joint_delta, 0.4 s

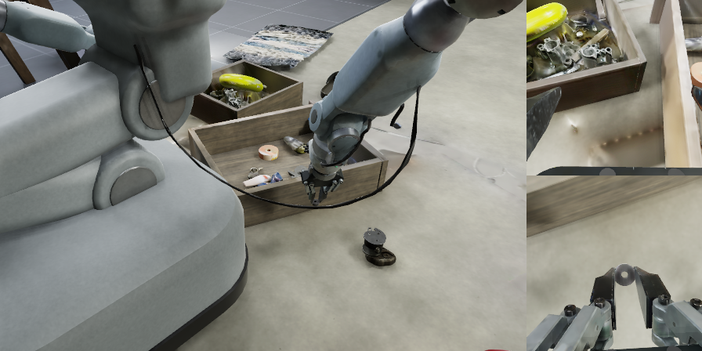R joints 14 20 -117 115 60 -11 15, 222 -250 124, 22 28 -94, 78 -63 0, 18. L joints 119 -60 -47 -114 -25 6 15, 302 325 224, 79 -22 -57, -26 -97 1, 101. Camera -429 -732 775, 57 58 -59, 71 -70 0

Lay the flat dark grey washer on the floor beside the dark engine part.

R475456500445484549459482
